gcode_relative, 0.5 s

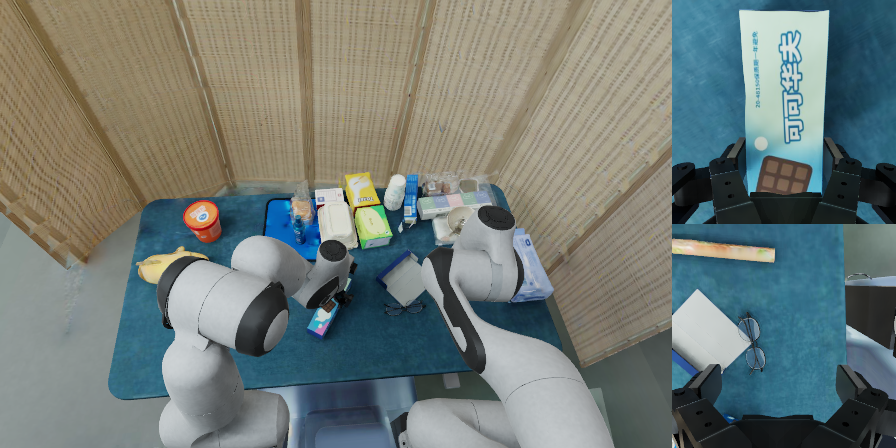R 325 -260 295, -2 0 -100, -100 1 2, 85. L 380 42 48, -1 -1 -100, -41 -91 1, 53. Camera -84 47 1225, 54 -1 -84, 3 -100 3

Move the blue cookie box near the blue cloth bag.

T2 G91 G1 X4.8 Y1.1 Z22.9 A0.5 B-0.1 C-0.2 S53.1
